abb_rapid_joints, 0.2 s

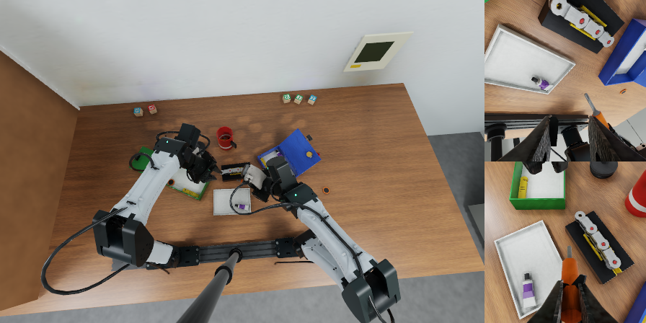R joints 24 64 39 -27 -25 -27, 239 -62 162, 34 61 -71, 87 -49 -1, 13. L joints -20 97 78 -65 32 -56, 277 56 170, -11 -52 -84, 60 -72 36, 31. Camera 55 -27 896, 34 -2 -94, -8 -100 -1
T_ROB_R: MoveAbsJ [24.2,63.9,39.0,-26.8,-25.0,-27.5], vmax, fine, tool0;
T_ROB_R: g_MoveTo 13.5;
T_ROB_L: MoveAbsJ [-19.9,96.9,77.9,-65.5,31.6,-55.8], vmax, fine, tool0;
T_ROB_L: g_MoveTo 31.2;

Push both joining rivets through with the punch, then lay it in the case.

T_ROB_R: g_MoveTo 4.0;
T_ROB_L: MoveAbsJ [-21.6,91.8,73.4,-59.9,25.6,-47.2], vmax, fine, tool0;
T_ROB_L: g_MoveTo 26.3;
